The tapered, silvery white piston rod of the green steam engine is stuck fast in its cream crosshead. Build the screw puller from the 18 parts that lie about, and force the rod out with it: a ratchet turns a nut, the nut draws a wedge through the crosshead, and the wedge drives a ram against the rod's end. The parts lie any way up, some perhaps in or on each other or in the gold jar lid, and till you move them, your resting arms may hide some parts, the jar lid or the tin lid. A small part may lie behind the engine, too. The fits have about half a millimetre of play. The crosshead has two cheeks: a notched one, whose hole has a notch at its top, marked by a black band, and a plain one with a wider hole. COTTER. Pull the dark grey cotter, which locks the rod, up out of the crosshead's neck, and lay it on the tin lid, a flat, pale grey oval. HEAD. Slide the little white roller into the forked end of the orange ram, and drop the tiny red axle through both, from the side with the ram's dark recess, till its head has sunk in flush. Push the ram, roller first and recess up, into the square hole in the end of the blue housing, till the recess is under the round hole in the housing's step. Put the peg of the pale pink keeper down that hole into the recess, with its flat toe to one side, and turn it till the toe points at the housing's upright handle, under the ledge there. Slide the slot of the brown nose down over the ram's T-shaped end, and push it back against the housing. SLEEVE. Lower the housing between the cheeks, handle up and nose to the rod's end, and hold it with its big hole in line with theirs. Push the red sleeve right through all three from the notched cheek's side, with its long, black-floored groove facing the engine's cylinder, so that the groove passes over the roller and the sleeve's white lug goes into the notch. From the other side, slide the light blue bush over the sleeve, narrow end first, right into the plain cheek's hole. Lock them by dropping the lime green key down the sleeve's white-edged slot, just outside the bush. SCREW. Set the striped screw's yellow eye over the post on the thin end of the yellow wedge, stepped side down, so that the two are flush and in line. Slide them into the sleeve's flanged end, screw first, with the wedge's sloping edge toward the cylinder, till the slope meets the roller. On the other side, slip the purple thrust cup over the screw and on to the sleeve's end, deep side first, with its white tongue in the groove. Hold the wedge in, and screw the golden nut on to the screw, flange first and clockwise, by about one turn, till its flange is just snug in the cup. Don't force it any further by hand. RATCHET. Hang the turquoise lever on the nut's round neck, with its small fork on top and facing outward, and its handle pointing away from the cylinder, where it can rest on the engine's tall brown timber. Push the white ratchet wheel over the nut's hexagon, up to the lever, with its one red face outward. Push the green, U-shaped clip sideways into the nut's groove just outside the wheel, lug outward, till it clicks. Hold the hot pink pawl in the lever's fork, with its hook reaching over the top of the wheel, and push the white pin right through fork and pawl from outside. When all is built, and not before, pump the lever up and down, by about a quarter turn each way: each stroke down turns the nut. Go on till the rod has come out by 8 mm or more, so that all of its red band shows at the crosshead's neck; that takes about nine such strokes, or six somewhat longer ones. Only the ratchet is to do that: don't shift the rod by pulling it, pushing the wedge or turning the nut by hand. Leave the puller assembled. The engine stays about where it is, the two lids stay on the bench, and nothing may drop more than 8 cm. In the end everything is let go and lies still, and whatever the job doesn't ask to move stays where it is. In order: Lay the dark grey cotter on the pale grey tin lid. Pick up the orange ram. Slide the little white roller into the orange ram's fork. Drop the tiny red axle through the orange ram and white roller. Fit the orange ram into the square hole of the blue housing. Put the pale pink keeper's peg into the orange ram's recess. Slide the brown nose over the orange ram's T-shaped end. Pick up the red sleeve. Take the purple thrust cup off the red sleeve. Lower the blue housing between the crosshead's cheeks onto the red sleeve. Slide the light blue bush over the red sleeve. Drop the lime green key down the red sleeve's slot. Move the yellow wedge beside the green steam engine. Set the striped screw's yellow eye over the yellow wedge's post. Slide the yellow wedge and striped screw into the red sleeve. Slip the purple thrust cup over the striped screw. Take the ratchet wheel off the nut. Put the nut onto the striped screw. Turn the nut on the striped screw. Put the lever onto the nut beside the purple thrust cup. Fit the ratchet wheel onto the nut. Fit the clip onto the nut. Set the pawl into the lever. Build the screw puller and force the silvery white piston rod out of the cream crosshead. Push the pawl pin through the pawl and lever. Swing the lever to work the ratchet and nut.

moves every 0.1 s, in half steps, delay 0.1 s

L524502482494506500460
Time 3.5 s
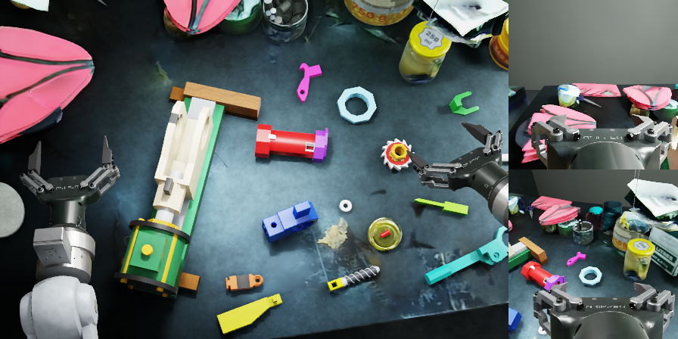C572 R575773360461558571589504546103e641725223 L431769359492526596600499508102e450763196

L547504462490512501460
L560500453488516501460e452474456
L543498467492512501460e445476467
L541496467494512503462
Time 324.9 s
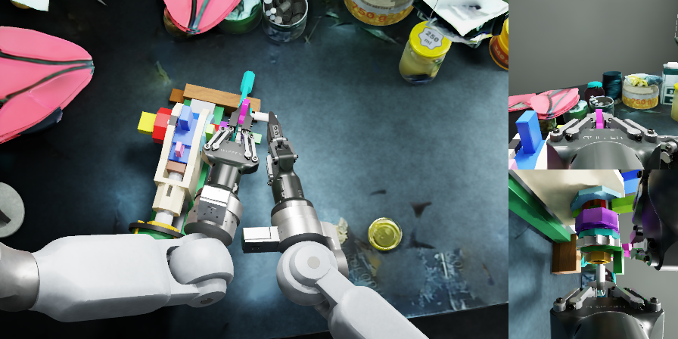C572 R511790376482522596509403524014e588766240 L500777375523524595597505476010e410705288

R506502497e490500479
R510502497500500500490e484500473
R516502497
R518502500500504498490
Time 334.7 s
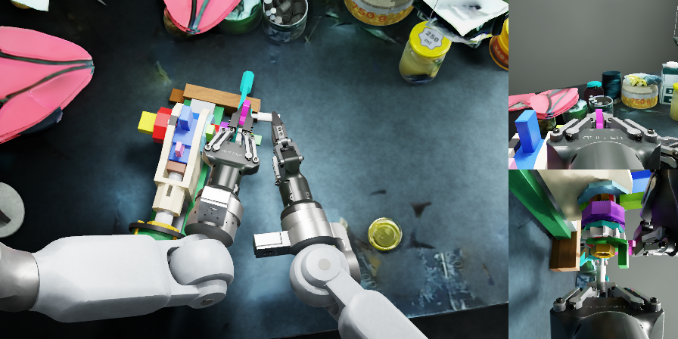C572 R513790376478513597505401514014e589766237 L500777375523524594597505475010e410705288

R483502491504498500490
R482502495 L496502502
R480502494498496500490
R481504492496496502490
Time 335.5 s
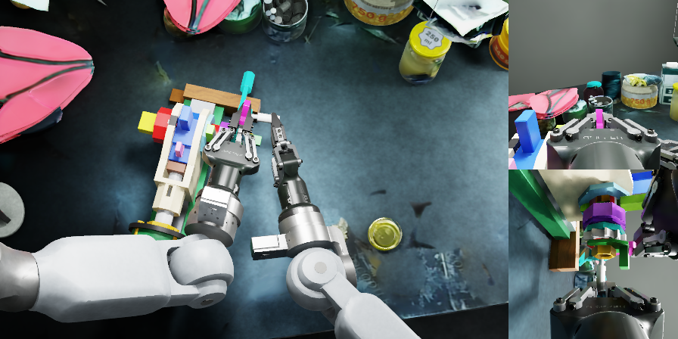C572 R513790376479513597505401514014e588766236 L500777375523524594597505475010e410705288

R479500492504494500490
R478500494
R476502494
R476502494498496500490
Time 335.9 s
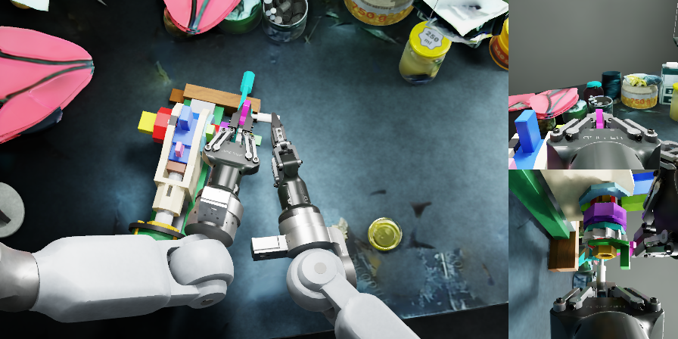C572 R512790376479511597505401512014e588766236 L500777375523524594597505475010e410705288

R476504494494496501490
R475504492494494501490
R475502490496494502490
R475502490
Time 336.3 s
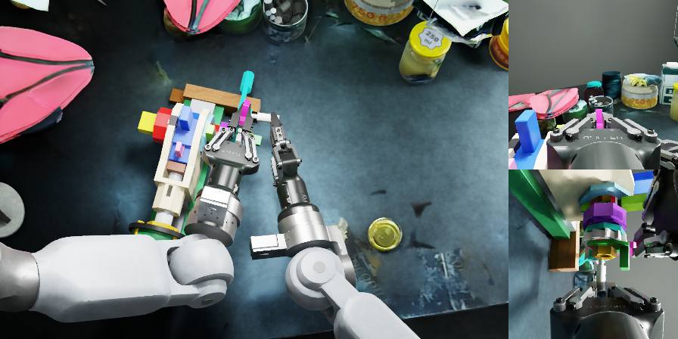C572 R512790376479513597505401514014e587766236 L500777375523524594597505475010e410705288

R475500492500494502490
R475500492
R475502492
R475502492
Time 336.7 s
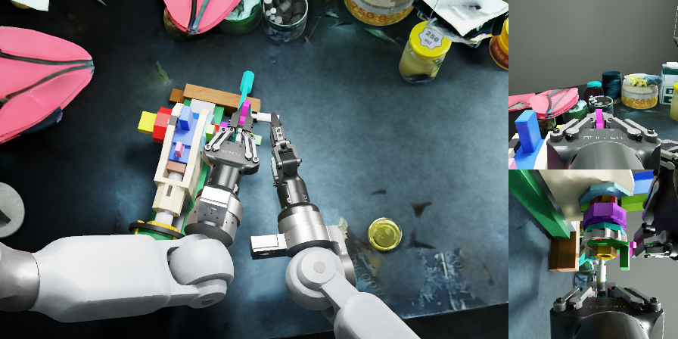C572 R512790376479513597505401514014e587766236 L500777375523524594597505475010e410705288

R475502492
R475502492
R475502490
R475502490
R475500492
R475500492
R475502492
R475502492
R475502490
R475502490
R481502490506494499490
R485502489512494497490
R485502489516496495490
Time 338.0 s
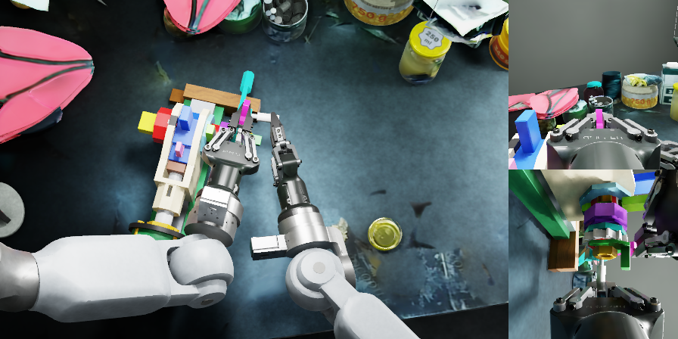C572 R512790376478508597504401509014e587766236 L500777375523524594597505475010e410705288

R487504487517496493490
R487504491508496497490
R486506495
R484506497496498502490
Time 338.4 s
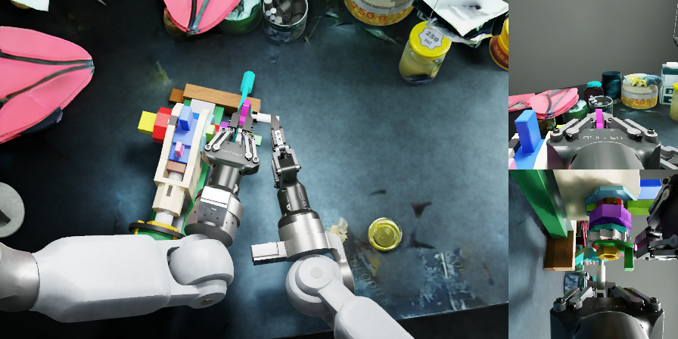C572 R512789375478501598501400501014e587766236 L500777375523524594597505475010e410705288

R484508497492496501490
R484508495492496501490
R483508493494496501490
R483506493498496500490
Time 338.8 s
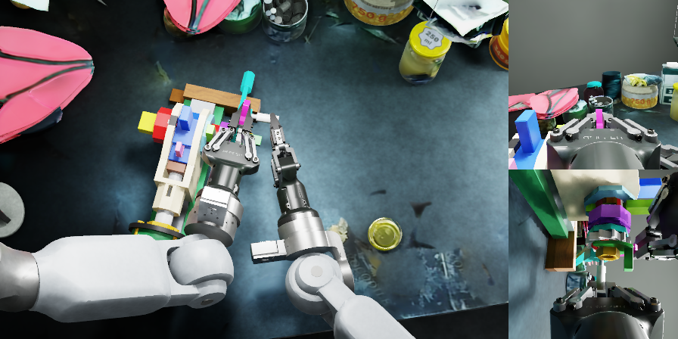C572 R512790376478504598502400504014e587766236 L500777375523524594597505475010e410705288

R483506491502496500490
R481504492504498498490
R481502492504498498490
R480504494500496500490
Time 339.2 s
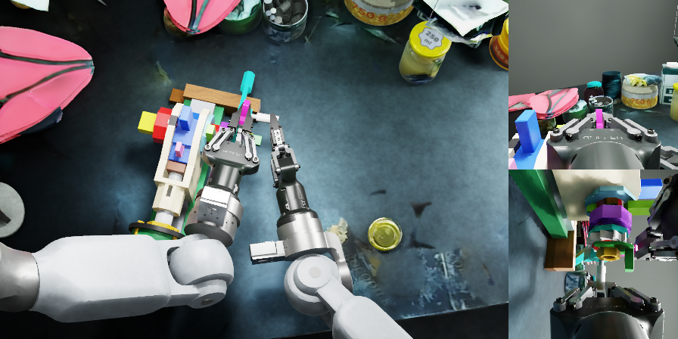C572 R512790376479502598501400502014e586766236 L500777375523524594597505475010e410705288

R480504496496494502490
R480506496492494501490
R480508494490494501490
R479506492494496501490
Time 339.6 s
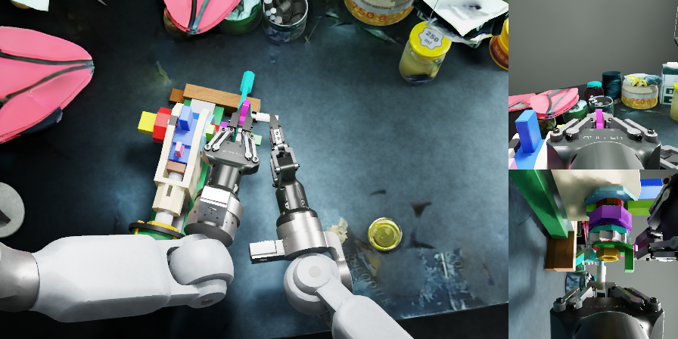C572 R512790376479504598502400505014e586766236 L500777375523524594597505475010e410705288

R479506490
R479506492500496500490
R479504492502496500490
R479504492
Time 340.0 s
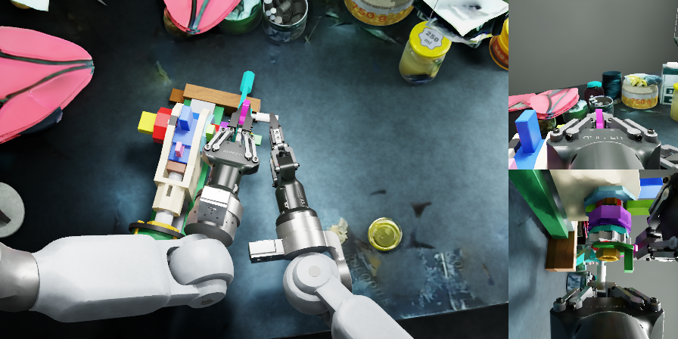C572 R512790376479504598502400504014e586766236 L500777375523524594597505475010e410705288

R479504492
R479504492
R479504492
R479504492
R479504492
R479504492
R479504492
R479504492
R479504492
R479504492
R479504492
R479504492
R483504493506496499490
R489504491510500495490
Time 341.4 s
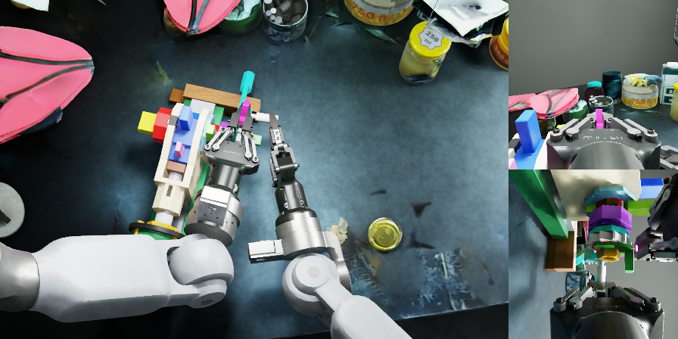C572 R512790376480501598501400502014e585766236 L500777375523524594597505475010e410705288

R489504489513500493490
R487502489514500495490
R487504493506498499490
R486504497494498500490
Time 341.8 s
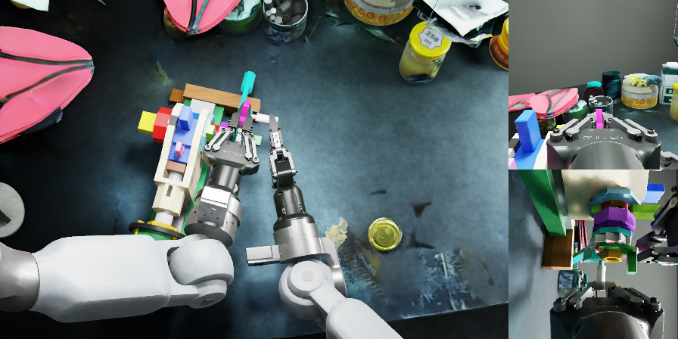C572 R512789375481494598498400493014e584767237 L500777375523524594597505475010e410705288

R486506499490496501490
R488506499490496501490
R486508497494498501490
R487508493500498500490
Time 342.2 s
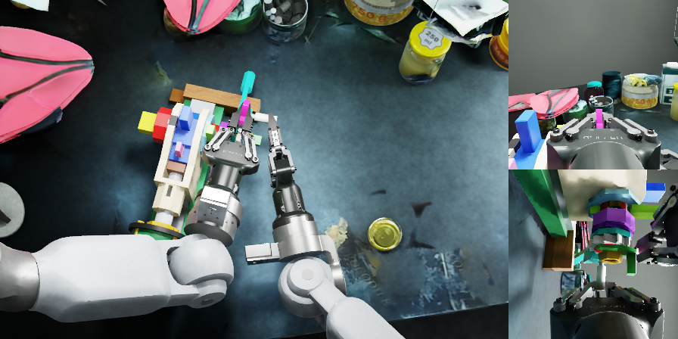C572 R511789376481498598499400498014e584767237 L500777375523524594597505475010e410705288

R485506493506498499490
R485506491508496499490
R485504493
R484502495
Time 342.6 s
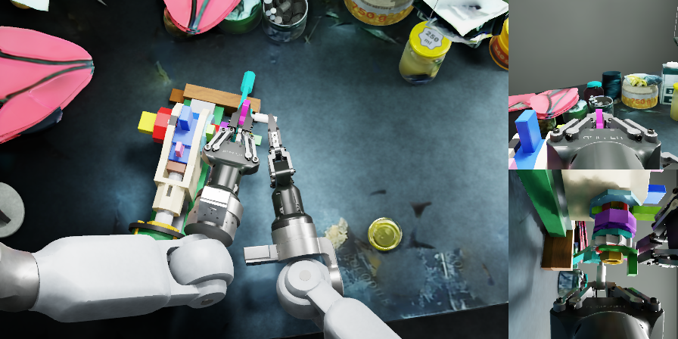C572 R511789375482494598498400493014e583767237 L500777375523524594597505475010e410705288

R484504497494496500490
R484504499488496501490
R482506499490496501490
R482508497494496501490
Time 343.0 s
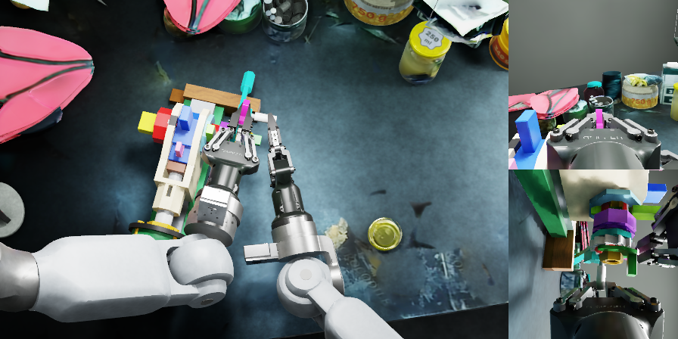C572 R511789376481498598498400497014e583767237 L500777375523524594597505476010e410705288

R481508492500496500490
R481506492506496500490
R481506492
R480506494498496500490
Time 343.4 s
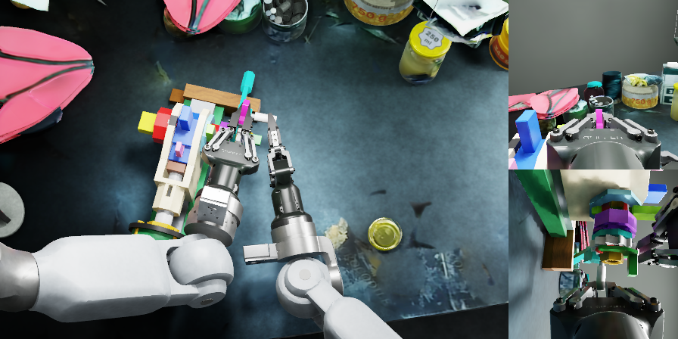C572 R511789376482495598498400494014e583767237 L500777375523524594597505476010e410705288

R480504494
R482504495
R484504495
R484504495
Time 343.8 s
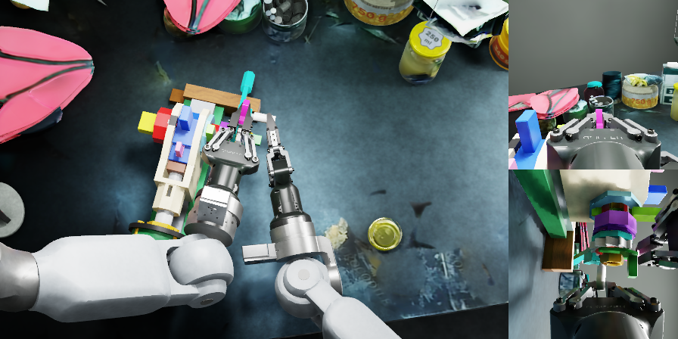C572 R511789376482496598498400495014e582767237 L500777375523524594597505476010e410705288

R484504495
R484504495
R484504495
R484504495
R484504495
R484504495
R484504495
R484504495
R484504495
R487504493508496499490
R489502491516496495490
R488504495508496497490
R488504499496496500490
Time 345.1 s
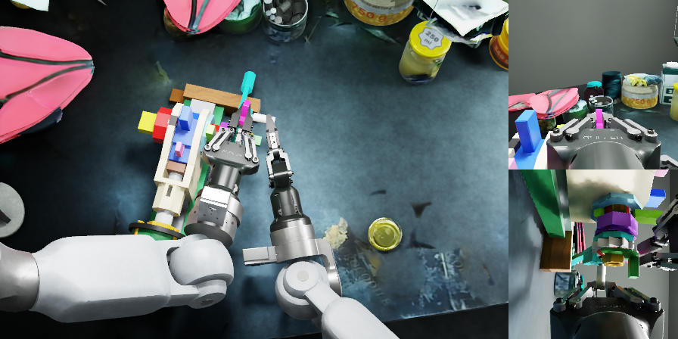C572 R510789375481489598496401488014e582767238 L500777375523524594597505475010e410705288

R488506501490496501490
R490506499490496501490
R492508497
R490508495500498500490
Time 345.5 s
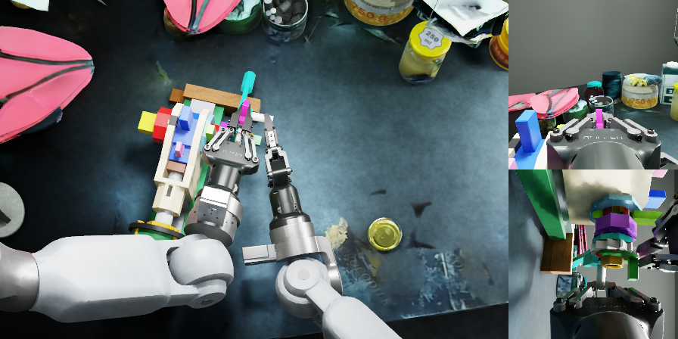C572 R510789376480493598497400493014e582767238 L500777375523524594597505475010e410705288

R491506493506498499490
R489506493508498499490
R488504495
R488502495
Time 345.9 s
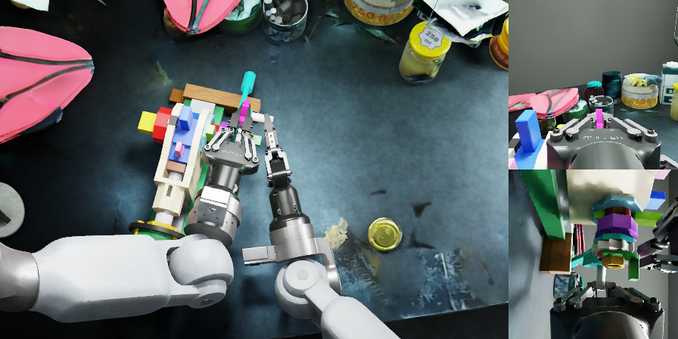C572 R510789375480489597497401489014e582767238 L500777375523524594597505475010e410705288

R488504497494498500490
R488504501488498501490
R486506499490496501490
R486506497494496501490
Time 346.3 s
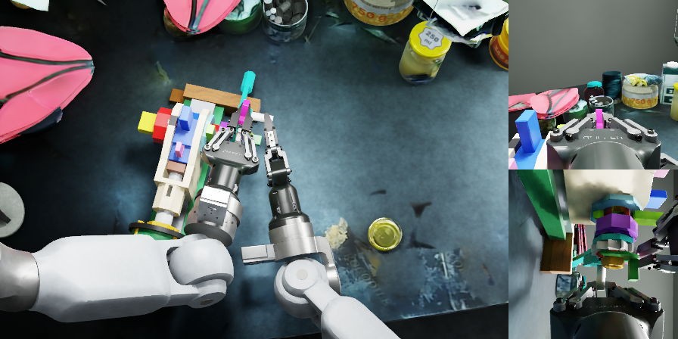C572 R510789376481493598497400492014e582767238 L500777375523524594597505476010e410705288

R486506495500496500490
R486504495504498500490
R486504495
R486506495
